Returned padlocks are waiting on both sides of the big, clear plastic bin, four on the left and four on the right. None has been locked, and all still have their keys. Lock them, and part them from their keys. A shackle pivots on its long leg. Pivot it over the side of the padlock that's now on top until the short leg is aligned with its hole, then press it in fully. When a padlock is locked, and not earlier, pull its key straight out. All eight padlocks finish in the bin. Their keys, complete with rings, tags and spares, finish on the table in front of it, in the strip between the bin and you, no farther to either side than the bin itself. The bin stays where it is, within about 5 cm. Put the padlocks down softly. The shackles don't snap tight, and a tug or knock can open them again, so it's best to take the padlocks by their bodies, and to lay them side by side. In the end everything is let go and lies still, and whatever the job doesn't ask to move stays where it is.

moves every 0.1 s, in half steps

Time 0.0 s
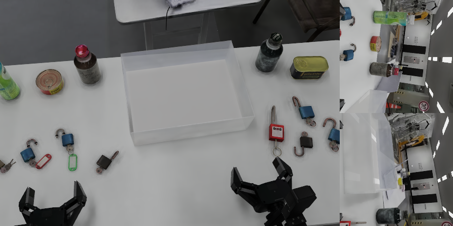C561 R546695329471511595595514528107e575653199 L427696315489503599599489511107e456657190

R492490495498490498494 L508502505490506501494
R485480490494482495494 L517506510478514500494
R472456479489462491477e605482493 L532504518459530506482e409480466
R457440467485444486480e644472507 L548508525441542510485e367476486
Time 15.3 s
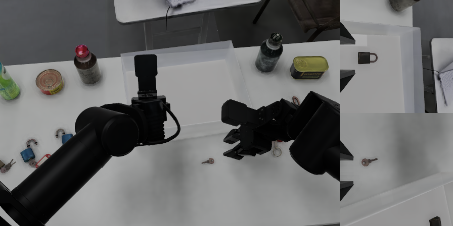C561 R534705337453588505510500600032e606634266 L482692365494577564600501508039e434632265

R558492518500576502508 L514408403508548497493
R559496514500578504510 L507414396510566497486
R555494516502576504506 L510416392512580497489
R555496514500578504508 L501416394514582498484
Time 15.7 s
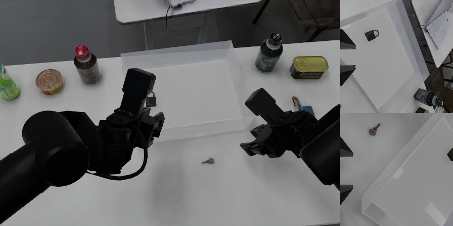C561 R549704343467588534568498573044e601644254 L487671341535570563588499453022e407622252

R555496516499578506505 L504414392515582494489
R554496518501578506507 L504416390511580491487
R558496518502580504505 L504418390509580491492
R553496516501578506508 L507424394509578491489
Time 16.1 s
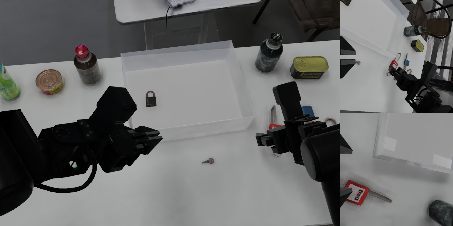C561 R563703347491587548597497523052e582653246 L489652318572561534543500410004e392608241

R550498517501576506506 L511432395505574488493
R537516516501556506505 L512456423501554490500
R540526520502546504500 L509476453501532494500
R523530511498522502500 L507492477500514498500
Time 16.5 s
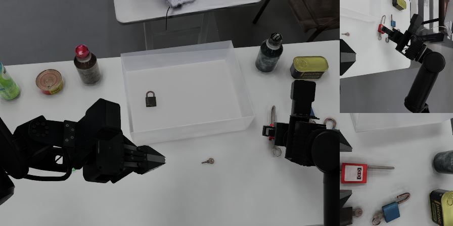C561 R569706350506586550599500488057e571654246 L492644305582556508510500400000e389603237

R509524507 L503500492
R503508508 L503502494
R500502504e514500501 L502502496
Re512500499
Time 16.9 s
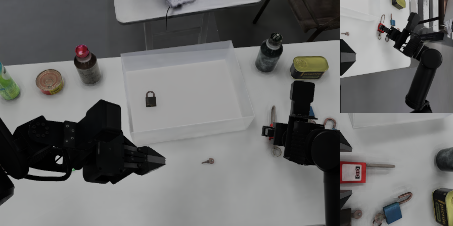C561 R570709351507587549599500486057e573654247 L492643304582556508509501400000e389603237

R504500500
hold
hold
hold
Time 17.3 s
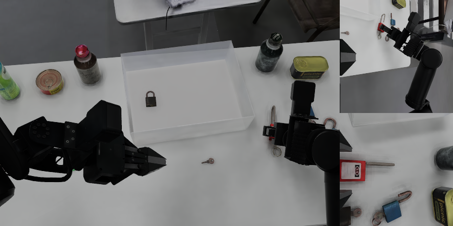C561 R571709351508587549599499486057e574654247 L492644304582556507509500400000e389603237

hold
R499516506500504502500
R503532510
R502536514
R504530517e531494513
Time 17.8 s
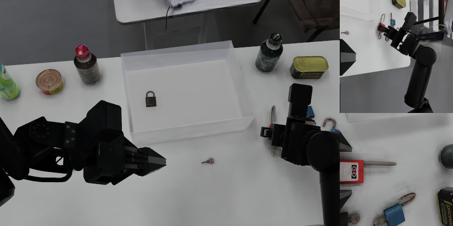C561 R570715353507587549599501484057e575654248 L492644304583556507509500400000e389603237

R505518513500502498492e535494510
R511510507500500496492
R502502504500500498471
R502500504500500500475
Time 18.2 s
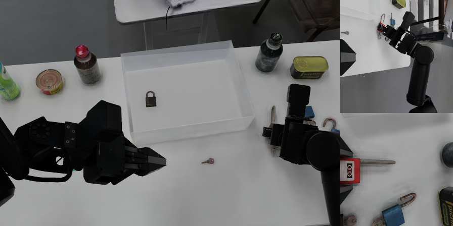C561 R571717354508587549599499484042e579653249 L492644304583556507509500400000e389603237

R500500504502500500484e526496503
R502500502500500500489e532494501
R508490499500500498489
R504474500500500498489
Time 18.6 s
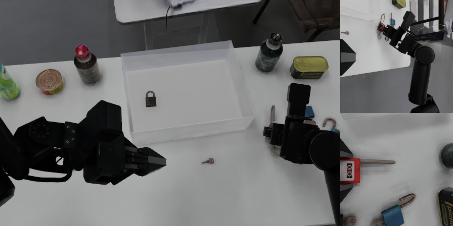C561 R571715354508587549599500484038e583652249 L492644304583556507509500400000e389603237

R494442497504490498490
R485416494508480499490e549492493
R468398482516458500490e591484480
R453398469522438498490
